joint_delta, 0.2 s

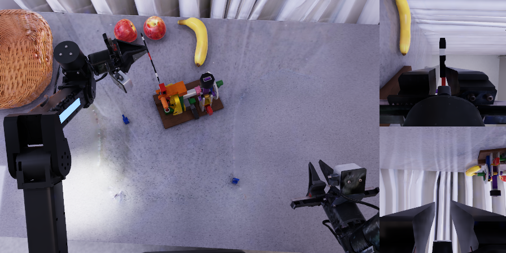R joints -26 34 12 -5 -28 -15, 259 -287 190, 91 9 -41, -10 99 0, 21. L joints 2 158 111 50 73 87, 602 111 158, 32 -95 0, 1 0 100, 11. Camera 156 -5 766, 34 -1 -94, -3 -100 0

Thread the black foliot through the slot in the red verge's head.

R500500500500500500499 L499487472514495501489
